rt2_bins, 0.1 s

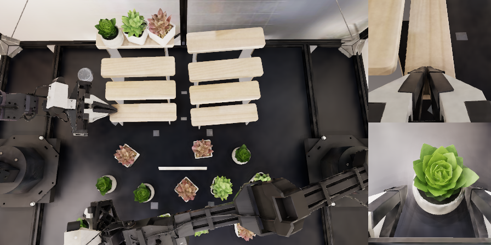R -158 271 25, -8 75 -65, 99 11 0, 57. L 171 205 65, 3 -92 -38, -100 -3 -1, 0. Camera -4 -4 713, 21 0 -98, 0 -100 0

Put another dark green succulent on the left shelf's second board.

0 128 128 129 128 128 128 0 128 128 128 128 128 128 255
